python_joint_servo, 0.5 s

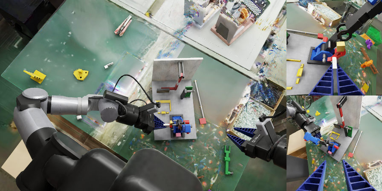R joints -86 -92 88 -96 25 -57 24, 377 -192 305, 8 77 -63, 91 -32 -28, 40. L joints -19 59 -53 -113 93 15 121, 302 28 111, 33 -83 -45, -77 -51 38, 9. Camera 118 25 1130, 24 15 -96, 53 -85 0
right.servo_j([-1.493, -1.612, 1.538, -1.677, 0.435, -0.999, 0.418])
right.gripper.move(0.040)
left.servo_j([-0.339, 1.030, -0.918, -1.964, 1.626, 0.254, 2.113])
left.gripper.move(0.009)

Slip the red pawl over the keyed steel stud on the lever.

left.servo_j([-0.347, 1.029, -0.922, -1.963, 1.616, 0.252, 2.099])
left.gripper.move(0.000)
